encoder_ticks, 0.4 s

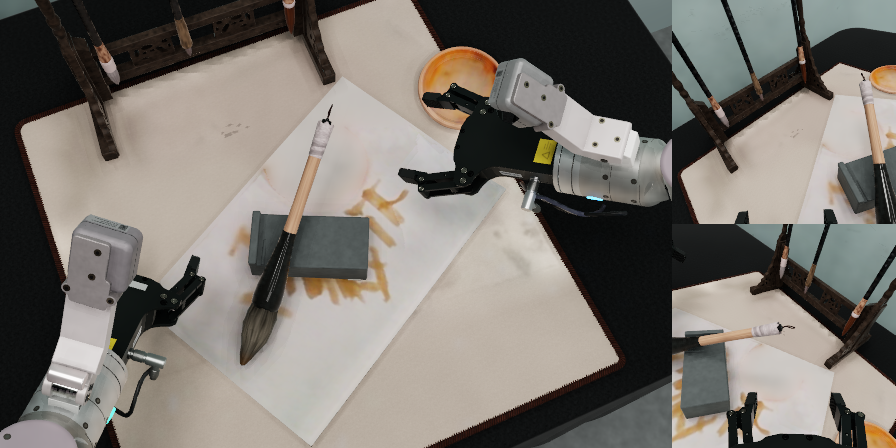R joints 9 49 -27 -100 27 12 22, 483 -139 114, 63 66 -41, 77 -61 18, 72. L joints -3 43 27 -115 -27 37 -2, 459 142 107, 74 -43 -52, -57 -81 -15, 72. Camera 168 66 812, 35 -13 -93, -34 -94 0
2146,2604,1737,905,2357,2183,2303,72,2013,2537,2357,740,1742,2465,2030,72

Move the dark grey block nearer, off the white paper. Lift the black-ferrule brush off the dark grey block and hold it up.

2180,2618,1698,892,2367,2244,2392,72,2013,2513,2379,672,1705,2614,2045,72
